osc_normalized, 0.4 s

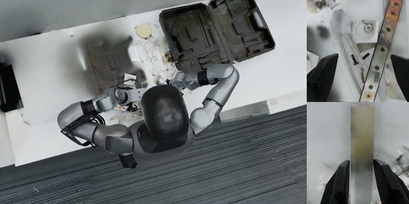R 177 -139 17, -7 3 -100, 62 78 -2, 27. L 152 41 88, -8 -54 -84, -99 11 3, 66. Camera 0 133 1023, 14 -17 -97, -20 -97 14

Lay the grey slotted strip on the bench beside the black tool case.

[0.000, 0.000, 0.000, 0.000, 0.000, 0.000, 1.00, -0.079, 0.060, -0.023, 0.243, -0.081, -0.251, -0.61]
